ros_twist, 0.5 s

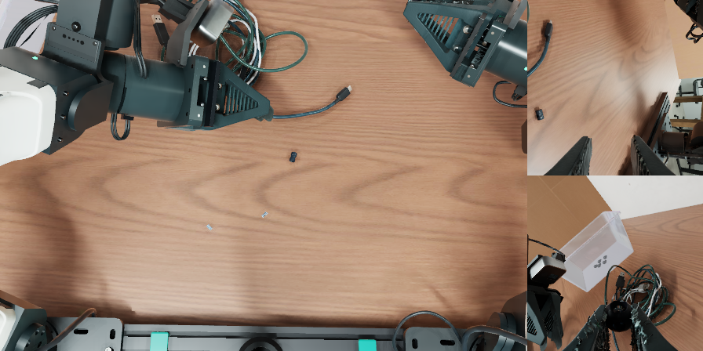R 338 -151 190, 50 86 -4, 70 -43 -57, 14. L 251 15 141, 8 -88 -47, -32 -47 82, 26. Camera -8 -9 685, 32 2 -95, 3 -100 -1

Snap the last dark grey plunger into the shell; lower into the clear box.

right_twist: {linear: {x: 0.006, y: -0.010, z: 0.001}, angular: {x: 0.01, y: 0.01, z: -0.03}}
right_gripper: {position: 0.007}
left_twist: {linear: {x: -0.018, y: -0.063, z: -0.128}, angular: {x: 1.20, y: 0.38, z: 0.03}}
left_gripper: {position: 0.026}
